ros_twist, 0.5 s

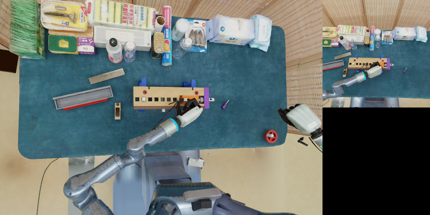R 344 -430 237, -1 17 -99, 74 67 11, 0, tips -12 101 102, -34 107 135, -40 78 98, -55 78 85, -68 79 71. L 418 -17 163, 74 0 -67, 0 -100 0, 16, tips -7 99 113, 12 113 144, 17 79 86, 33 80 75, 51 81 70. Camera 352 246 948, 4 -20 -98, -1 -98 20

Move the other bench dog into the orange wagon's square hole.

right_twist: {linear: {x: 0.000, y: 0.000, z: 0.000}, angular: {x: 0.00, y: 0.00, z: 0.00}}
right_gripper: {position: 0.000}
right_thumb: {thumb_x: 0.000, thumb_y: 0.000, thumb_z: 0.000}
right_index: {index_x: 0.000, index_y: 0.000, index_z: 0.000}
right_middle: {middle_x: 0.000, middle_y: 0.000, middle_z: 0.000}
right_ring: {ring_x: 0.000, ring_y: 0.000, ring_z: 0.000}
right_little: {little_x: 0.000, little_y: 0.000, little_z: 0.000}
left_twist: {linear: {x: -0.021, y: 0.000, z: 0.038}, angular: {x: 0.00, y: 0.00, z: 0.00}}
left_gripper: {position: 0.024}
left_thumb: {thumb_x: 0.000, thumb_y: 0.000, thumb_z: 0.000}
left_index: {index_x: 0.000, index_y: 0.000, index_z: 0.000}
left_middle: {middle_x: 0.000, middle_y: 0.000, middle_z: 0.000}
left_ring: {ring_x: 0.000, ring_y: 0.000, ring_z: 0.000}
left_little: {little_x: 0.000, little_y: 0.000, little_z: 0.000}
